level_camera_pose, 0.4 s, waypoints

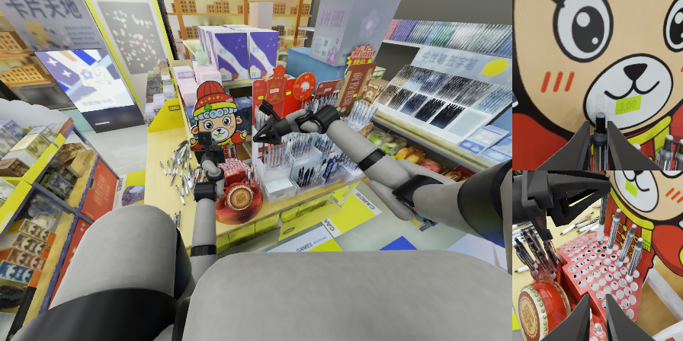R 6 345 515, -84 53 10, 13 1 99, 10. L -167 382 541, -8 -5 100, 100 -1 8, 12. Base. Camera 676, 1 71 71, 100 -2 0
R502586379416553510513501599010 L458595385492495600600499508012 B500500500

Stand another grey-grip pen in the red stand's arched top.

R502586379416553510513501599011 L458598385492495600600500508000
